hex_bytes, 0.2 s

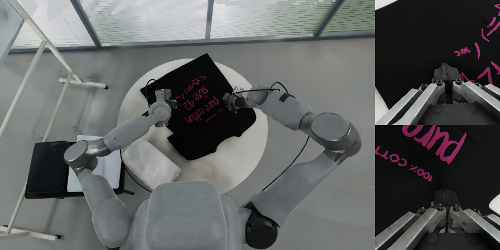R 190 1117 523, -27 92 28, 39 -16 91, 0. L -107 1117 553, 8 83 55, 99 -12 3, 0. Camera 1133, -2 94 35, 100 2 0

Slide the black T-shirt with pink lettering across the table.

6BF78A78280D7CB7DBFFF7FC93D82E7CA7F983CFFF
